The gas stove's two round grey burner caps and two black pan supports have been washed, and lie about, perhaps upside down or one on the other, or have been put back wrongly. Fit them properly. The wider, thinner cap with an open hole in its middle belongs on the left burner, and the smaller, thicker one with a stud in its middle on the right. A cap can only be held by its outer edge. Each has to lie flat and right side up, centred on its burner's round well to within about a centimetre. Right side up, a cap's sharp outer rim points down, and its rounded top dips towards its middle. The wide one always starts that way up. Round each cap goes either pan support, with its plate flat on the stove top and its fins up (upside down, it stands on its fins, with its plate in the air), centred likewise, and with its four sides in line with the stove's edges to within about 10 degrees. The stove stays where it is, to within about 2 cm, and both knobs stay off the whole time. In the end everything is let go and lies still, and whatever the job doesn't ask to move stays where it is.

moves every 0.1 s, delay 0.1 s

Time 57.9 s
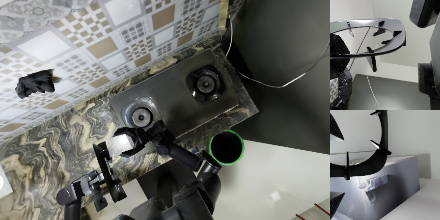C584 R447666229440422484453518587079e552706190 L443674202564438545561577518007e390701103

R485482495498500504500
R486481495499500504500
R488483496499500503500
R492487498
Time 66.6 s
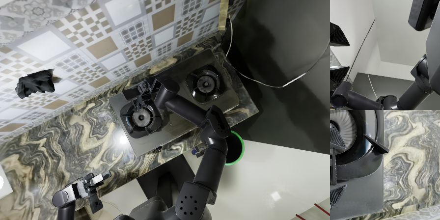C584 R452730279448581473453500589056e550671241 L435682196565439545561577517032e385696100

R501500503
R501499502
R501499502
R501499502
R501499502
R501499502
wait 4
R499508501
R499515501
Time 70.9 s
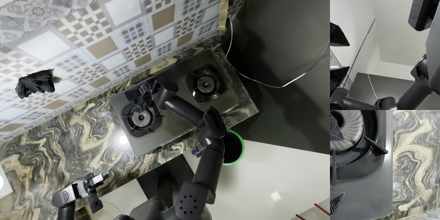C584 R452739280448581473453500589079e548674240 L435682196565439545561577517032e385696100

R518469511
R516472512
R511480509
R505490504
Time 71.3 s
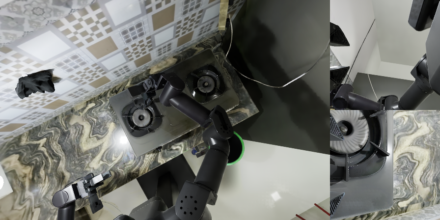C584 R458730283448581473453500589079e552670241 L435682196565439545561577517032e385696100

R502496502
hold
hold
hold
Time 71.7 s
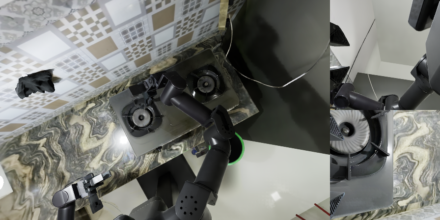C584 R459728284448581473454500589079e553669241 L435682196565439545561577517032e385696100

hold
hold
hold
hold
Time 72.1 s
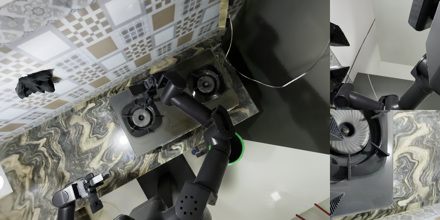C584 R459728284448581473454500589079e553669241 L435682196565439545561577517032e385696100

hold
hold
hold
hold
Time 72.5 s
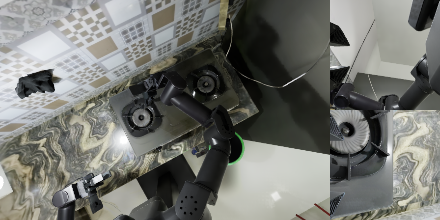C584 R459728284448581473454500589079e553669241 L435682196565439545561577517032e385696100

hold
hold
hold
hold
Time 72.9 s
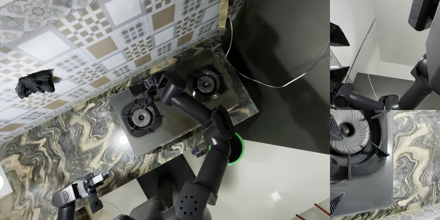C584 R459728284448581473454500589079e553669241 L435682196565439545561577517032e385696100

done
